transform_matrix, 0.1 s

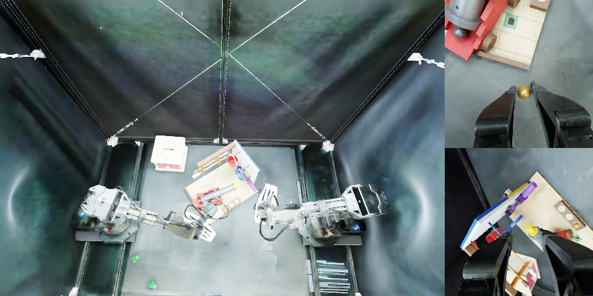R 72 -168 245, 54 -5 -84, -80 27 -54, 30. L -19 72 88, 30 -17 -94, -58 -81 -4, 15. Camera -209 9 1248, 44 -1 -90, 2 -100 2
right matrix: -0.250 -0.802 0.543 0.072 -0.963 0.265 -0.051 -0.168 -0.103 -0.536 -0.838 0.245; gripper: 0.030
left matrix: 0.757 -0.580 0.300 -0.019 -0.557 -0.814 -0.168 0.072 0.342 -0.040 -0.939 0.088; gripper: 0.015

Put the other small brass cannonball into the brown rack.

right matrix: -0.219 -0.829 0.515 0.060 -0.970 0.244 -0.018 -0.186 -0.111 -0.503 -0.857 0.239; gripper: 0.031
left matrix: 0.807 -0.488 0.332 0.007 -0.464 -0.872 -0.155 0.039 0.366 -0.029 -0.930 0.090; gripper: 0.000
